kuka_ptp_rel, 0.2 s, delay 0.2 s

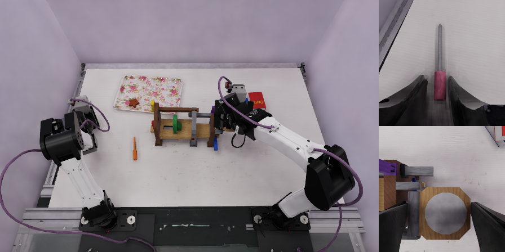R joints 35 86 63 -27 25 27, 341 -138 143, 72 -2 -69, -3 -100 0, 78. L joints 21 116 39 59 6 2, 445 462 18, 92 25 -30, 26 -97 0, 30. Camera -189 24 952, 53 -1 -85, 0 -100 0

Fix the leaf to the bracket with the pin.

R: PTP_REL {A1 0.32, A2 -0.55, A3 -1.89, A4 2.03, A5 0.76, A6 -0.25}
R: GRIP(36.7)
L: PTP_REL {A1 0.00, A2 -0.06, A3 -0.15, A4 0.09, A5 0.00, A6 0.01}
L: GRIP(29.9)
